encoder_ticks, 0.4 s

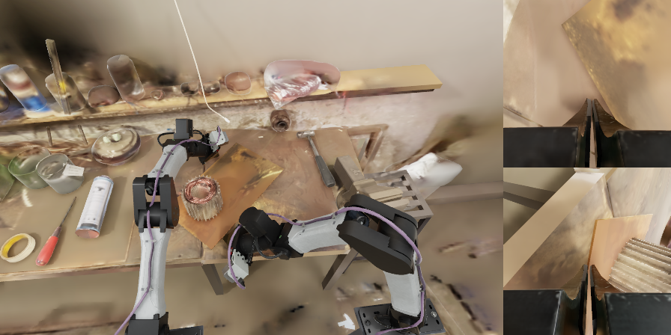R joints 57 117 59 18 -18 -93, 264 130 20, 14 79 -60, 30 55 78, 3. L joints -6 155 136 -29 40 61, 631 154 19, 43 -70 -58, -90 -27 -33, 2. Camera -94 65 807, 63 -4 -78, -10 -99 -3
2692,3377,2721,2257,1840,990,3,1975,3816,3591,1713,2507,2741,2

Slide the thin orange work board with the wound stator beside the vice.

2692,3416,2714,2260,1847,1002,4,1967,3828,3575,1691,2502,2740,3
